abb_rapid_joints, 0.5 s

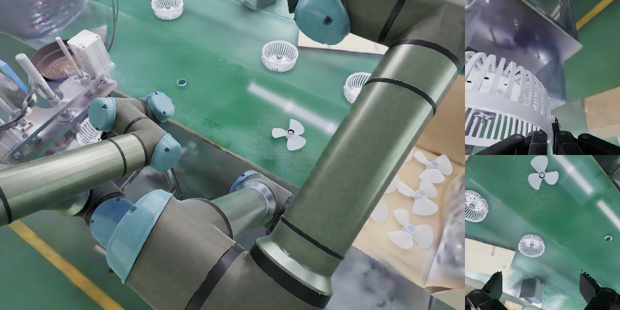R joints 54 -128 101 -95 -70 -39, 379 -229 514, 60 -1 -80, -13 98 -11, 87. L joints 48 -116 144 -79 -57 -151, 256 375 129, -4 76 -65, -99 -10 -6, 8. Camera -210 -40 864, 53 -1 -85, 0 -100 1
T_ROB_R: MoveAbsJ [53.7,-128.0,101.4,-95.3,-70.3,-39.4], vmax, fine, tool0;
T_ROB_R: g_MoveTo 87.4;
T_ROB_L: MoveAbsJ [47.9,-115.7,143.6,-78.5,-57.3,-150.9], vmax, fine, tool0;
T_ROB_L: g_MoveTo 7.6;

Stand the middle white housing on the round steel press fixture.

T_ROB_L: MoveAbsJ [52.9,-117.3,145.0,-80.5,-54.1,-146.2], vmax, fine, tool0;
T_ROB_L: g_MoveTo 0.0;
